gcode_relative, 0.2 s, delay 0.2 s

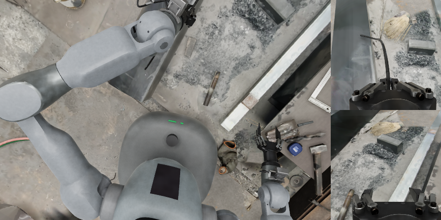R 309 -387 153, 77 7 -64, 8 -100 0, 73. L 667 71 314, 53 -21 -82, -37 -93 0, 8. Camera 410 41 1101, -16 4 -99, 25 -96 -8

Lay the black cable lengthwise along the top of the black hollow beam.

T1 G91 G1 X0.0 Y0.0 Z0.0 A0.0 B0.0 C0.0 S73.5
T2 G91 G1 X1.0 Y5.1 Z-27.4 A0.8 B1.1 C0.2 S0.0
